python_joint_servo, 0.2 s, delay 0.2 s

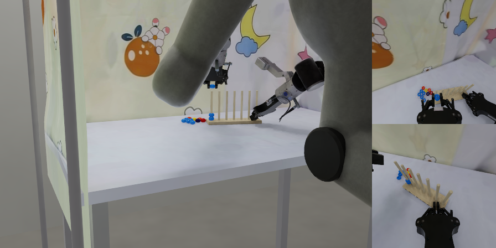R joints 5 15 -16 -94 18 41 -5, 531 -153 22, 78 20 -60, 25 -97 0, 3. L joints -36 12 43 -88 -50 52 29, 569 -13 136, 72 -33 -61, -43 -91 0, 17. Camera -563 626 271, 88 -42 -20, -43 -90 0
right.servo_j([0.094, 0.256, -0.282, -1.647, 0.311, 0.715, -0.089])
right.gripper.move(0.003)
left.servo_j([-0.625, 0.205, 0.750, -1.540, -0.878, 0.900, 0.500])
left.gripper.move(0.017)

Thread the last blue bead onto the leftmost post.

right.servo_j([0.093, 0.255, -0.284, -1.640, 0.312, 0.728, -0.091])
left.servo_j([-0.677, 0.175, 0.769, -1.441, -0.862, 0.868, 0.461])
left.gripper.move(0.004)
